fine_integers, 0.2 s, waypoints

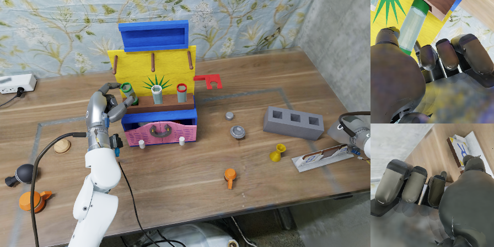R 406 -591 93, 5 -71 -70, -100 -8 0, 41, tips -56 -135 236, -55 -187 237, -22 -139 139, -2 -145 133, 13 -153 127. L 638 96 248, 59 -74 -32, 79 62 2, 28, tips -52 151 217, -53 192 218, -21 150 135, -3 156 125, 14 163 110. Camera 108 26 793, 57 -12 -82, -20 -98 0
40610,-59089,9315,18330,-16971,7633,4109,-5636,-13467,23639,-5475,-18718,23728,-2160,-13949,13948,-189,-14468,13349,1269,-15330,12653,63781,9552,24754,8625,17376,-5889,2799,-5219,15139,21735,-5313,19194,21836,-2060,15047,13527,-294,15646,12548,1421,16338,10999

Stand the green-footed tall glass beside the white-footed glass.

40594,-59104,9311,18333,-16968,7643,4398,-5636,-13472,23639,-5470,-18706,23726,-2160,-13948,13949,-188,-14466,13351,1269,-15330,12653,63560,9947,24287,8651,17618,-5786,0,-5217,15139,21735,-5307,19181,21833,-2060,15047,13527,-292,15643,12555,1420,16340,10997
